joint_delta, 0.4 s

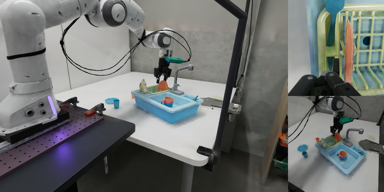R joints -14 69 1 -51 0 111 -80, 727 -173 144, -14 5 -99, -91 38 15, 60. Camera -314 -653 454, 81 48 -34, 51 -86 0

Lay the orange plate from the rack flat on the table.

R499527500534498501491500
